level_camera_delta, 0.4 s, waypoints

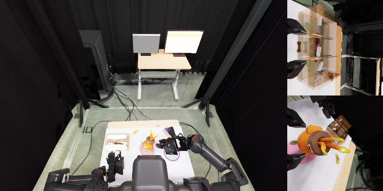R 145 1005 405, -76 61 24, 57 43 70, 54. L -213 1118 370, -5 47 88, 100 0 5, 57. Camera 1211, 2 73 68, 100 -2 0

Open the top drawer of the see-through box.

R500500501500500500446 L500501508500501500499
